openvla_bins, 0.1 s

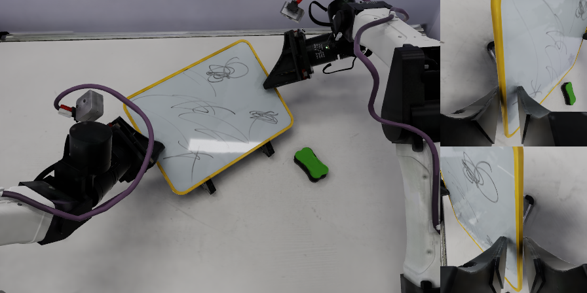R 105 -137 853, -93 20 32, 28 -19 94, 18. L -128 3 757, 27 -47 84, 75 -44 -49, 20. Camera 715, -1 -58 -82

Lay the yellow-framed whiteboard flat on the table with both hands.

130 132 121 121 131 130 0 127 128 122 122 132 130 0
